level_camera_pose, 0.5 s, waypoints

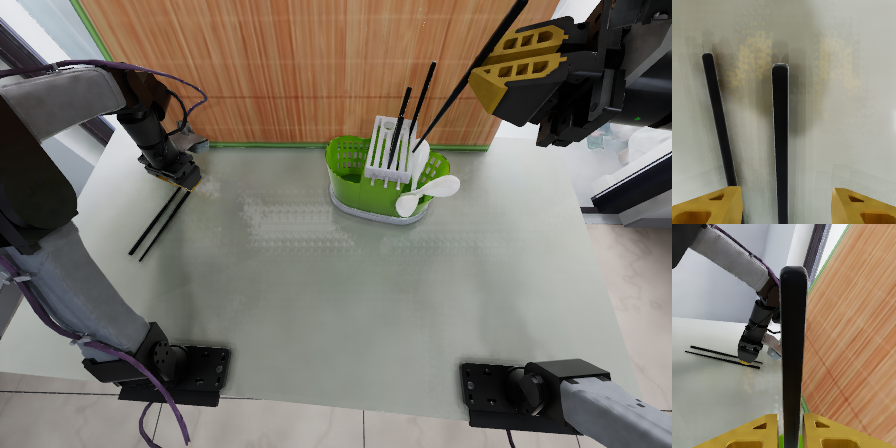R 131 164 225, -95 7 32, 29 -23 93, 6. L -373 513 340, -8 99 -11, 93 3 -37, 34. Camera 551, -3 91 41, 100 3 0
R533541306405507532529477593006 L407628335492599489593503463034

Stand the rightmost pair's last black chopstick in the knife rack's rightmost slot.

R532538306405504532529471591000 L406629335493599489593503463034
